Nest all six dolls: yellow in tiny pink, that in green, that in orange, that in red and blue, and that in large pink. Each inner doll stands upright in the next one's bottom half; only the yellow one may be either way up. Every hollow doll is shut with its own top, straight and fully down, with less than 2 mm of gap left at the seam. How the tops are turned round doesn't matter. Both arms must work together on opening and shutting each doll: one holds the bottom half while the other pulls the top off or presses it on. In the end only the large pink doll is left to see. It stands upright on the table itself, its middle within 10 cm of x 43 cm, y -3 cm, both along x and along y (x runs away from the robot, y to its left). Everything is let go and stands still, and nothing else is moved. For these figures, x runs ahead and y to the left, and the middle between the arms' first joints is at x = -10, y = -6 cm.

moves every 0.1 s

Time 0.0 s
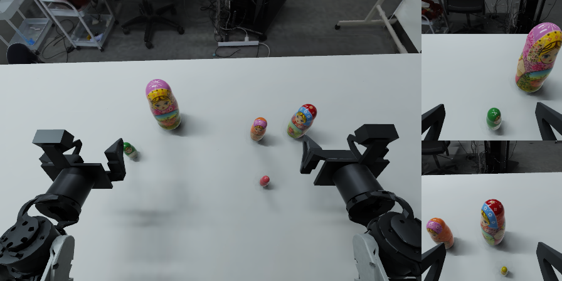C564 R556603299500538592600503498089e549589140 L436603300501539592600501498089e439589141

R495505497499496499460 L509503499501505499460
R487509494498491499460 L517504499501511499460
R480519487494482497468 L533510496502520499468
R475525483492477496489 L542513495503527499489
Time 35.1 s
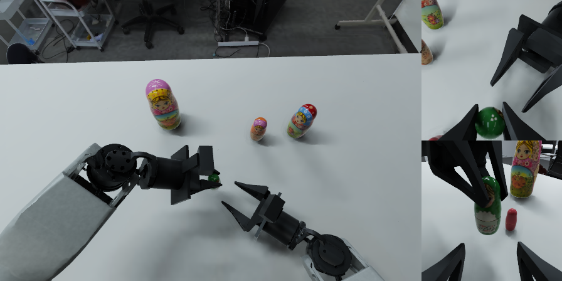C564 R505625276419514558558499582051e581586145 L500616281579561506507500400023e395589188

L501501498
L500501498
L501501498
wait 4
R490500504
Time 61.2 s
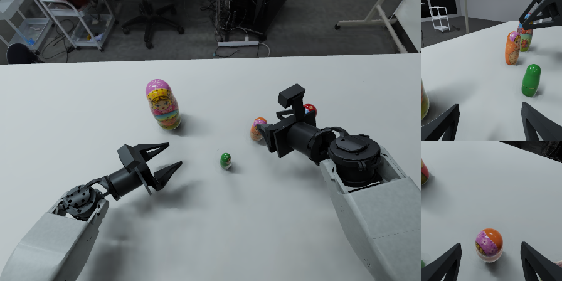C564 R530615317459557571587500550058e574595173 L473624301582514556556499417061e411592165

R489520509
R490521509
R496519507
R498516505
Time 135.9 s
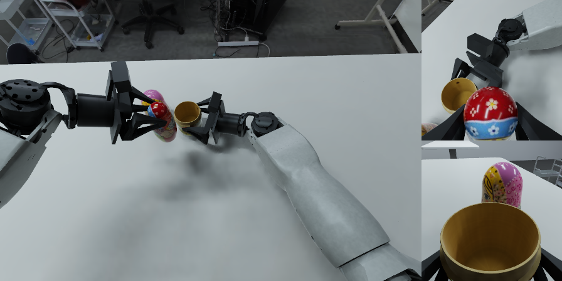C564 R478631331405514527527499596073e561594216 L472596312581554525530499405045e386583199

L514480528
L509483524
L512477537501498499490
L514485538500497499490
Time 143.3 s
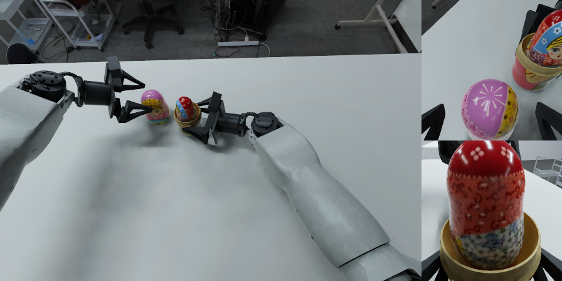C564 R478631331405514527527499596073e561594216 L453622342581552527533498406090e394582220

L511526503
L504516502500500500460
L498509503500499501460
L499503502501499501460
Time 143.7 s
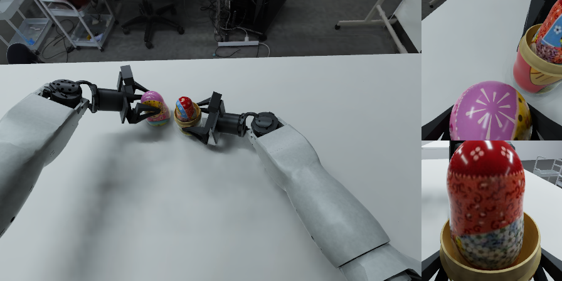C564 R478631331405514527527499596073e561594216 L456628342581552527533497406063e398584221

L500502501501500501460
L500502500500500501460
L500502499500500501460
hold
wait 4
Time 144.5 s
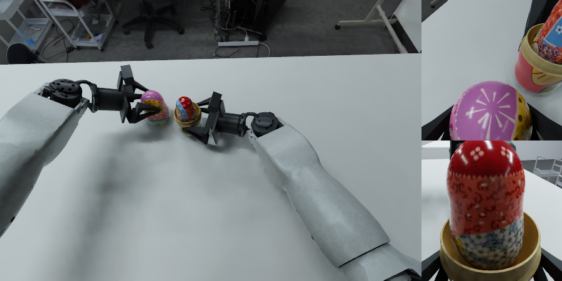C564 R478631331405514527527499596073e561594216 L456628343581552528533499406062e398583221

L499488500
L500475500
L501451500
L498434501
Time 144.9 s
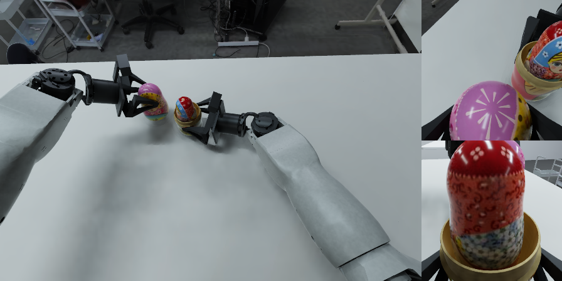C564 R478631331405514527527499596073e561594216 L456617342580553528534499406062e395582220

L502426499
L507427497
L529441487
L547454480
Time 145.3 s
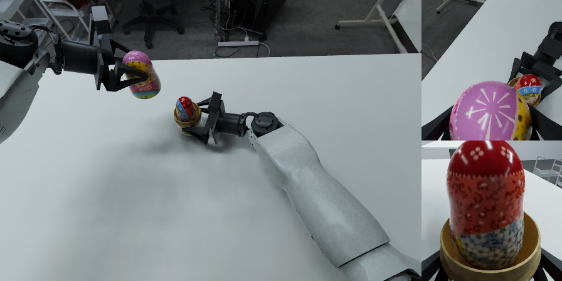C564 R478631331405514527527499596073e561594216 L460591341579554530535500406062e391580221

L561476473
L566493468500502498490
L543518477
L520534487
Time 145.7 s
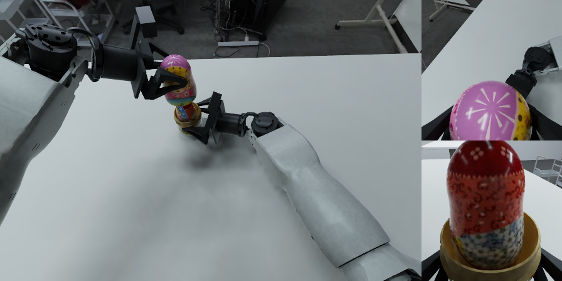C564 R478631331405514527527499596073e561594216 L482590331581552528533500405062e398585218

L504535497
L497527500
L500515499
L501507499
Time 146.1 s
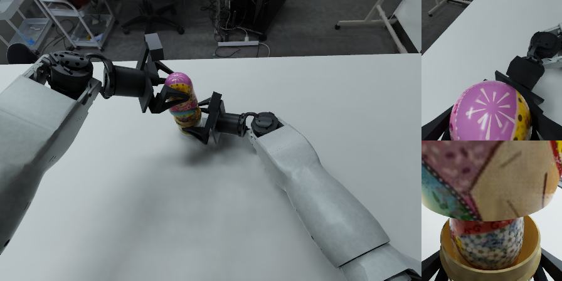C564 R478631331405514527527499596073e561594216 L480600331580553529534499406062e399586215

L503505499
L504506499
L503504499
L502501498
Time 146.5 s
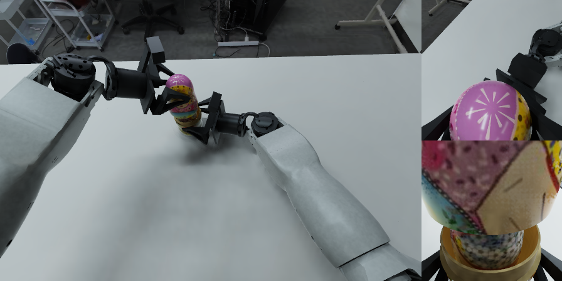C564 R478631331405514527527499596073e561594216 L481602332580553529534500406062e400586215

L501500498
L502500498
L502500498
L502499499
hold
L504501499
L506503498
L505508498
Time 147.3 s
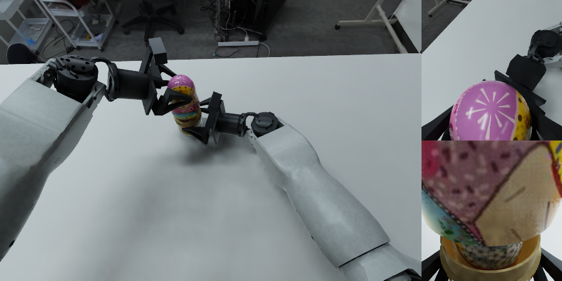C564 R478631331405514527527499596073e561594216 L482602331580552528534500406062e400587215

L503513499
L500514500
L499514500
L499510500
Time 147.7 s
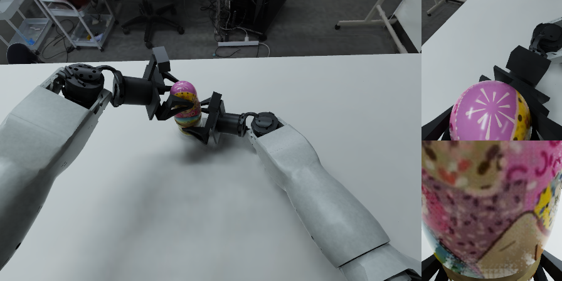C564 R478631331405514527527499596073e561594216 L482607331580553528534499406062e401587214

L500508500
L500507500
L500508499499500500490
L500507499
